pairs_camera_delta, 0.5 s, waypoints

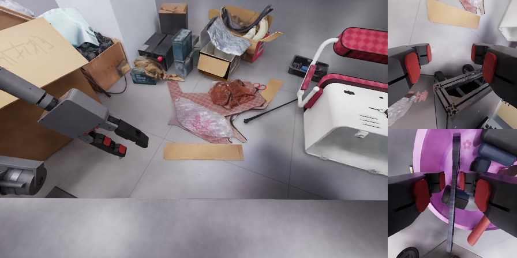R 761 590 643, -5 54 84, 25 82 -51, 46. L -243 72 673, 54 48 69, 84 -31 -44, 106. Base. Camera 969, 0 -57 -82

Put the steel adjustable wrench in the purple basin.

R: position x=+2 y=-53 z=-72 rotation rx=+0.0 ry=-0.1 rz=-0.1 grip=+60 | L: position x=+0 y=+0 z=+0 | base forward=+0 left=+0 turn_left=+0.0
